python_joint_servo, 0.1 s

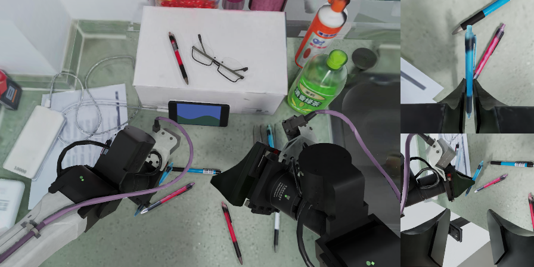R joints 27 81 68 -26 -20 48, 312 -58 226, 50 63 -60, 3 -70 -71, 51. L joints -30 101 68 -32 8 -3, 315 97 65, 30 -33 -90, -50 -85 15, 8. Camera 220 -15 760, 31 2 -95, 8 -100 0
right.servo_j([0.467, 1.419, 1.195, -0.460, -0.346, 0.831])
right.gripper.move(0.051)
left.servo_j([-0.527, 1.756, 1.184, -0.558, 0.142, -0.055])
left.gripper.move(0.008)

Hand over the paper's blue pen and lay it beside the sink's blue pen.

left.servo_j([-0.486, 1.724, 1.236, -0.544, 0.289, -0.291])
left.gripper.move(0.000)
